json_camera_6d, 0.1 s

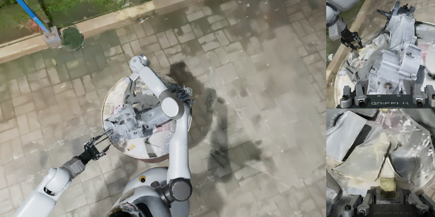R -79 -206 1474, 17 10 98, -67 -71 19, 36. L -287 159 1106, 48 -46 75, 54 83 16, 59. Camera 1386, 0 -27 -96
{"right": {"position": [-0.079, -0.206, 1.474], "rotation": [-0.718, 0.694, 0.058, -0.674, -0.714, 0.190], "gripper": 0.036}, "left": {"position": [-0.287, 0.159, 1.106], "rotation": [0.688, -0.327, -0.648, 0.541, 0.826, 0.158], "gripper": 0.059}}

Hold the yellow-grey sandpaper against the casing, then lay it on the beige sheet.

{"right": {"position": [-0.077, -0.217, 1.434], "rotation": [-0.717, 0.694, 0.062, -0.675, -0.714, 0.187], "gripper": 0.039}, "left": {"position": [-0.287, 0.159, 1.105], "rotation": [0.688, -0.327, -0.648, 0.541, 0.826, 0.158], "gripper": 0.060}}
